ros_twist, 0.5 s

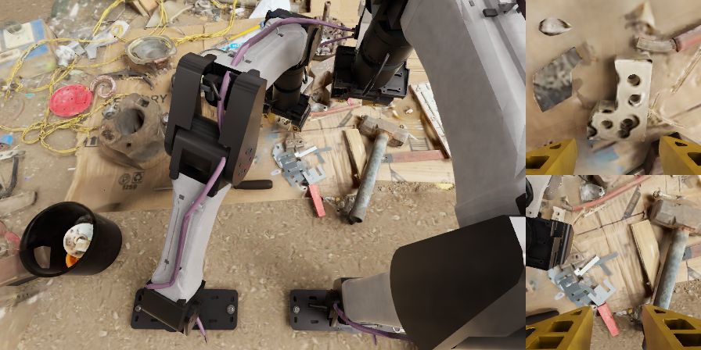R 338 -156 206, 24 -5 -97, -18 -98 0, 33. L 412 -46 26, -3 1 -100, -44 -90 0, 53. Camera 38 -9 573, 39 2 -92, 1 -100 -2

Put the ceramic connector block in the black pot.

right_twist: {linear: {x: 0.000, y: 0.000, z: 0.000}, angular: {x: 0.00, y: 0.00, z: 0.00}}
right_gripper: {position: 0.033}
left_twist: {linear: {x: 0.006, y: -0.003, z: -0.026}, angular: {x: -0.01, y: -0.01, z: 0.00}}
left_gripper: {position: 0.053}
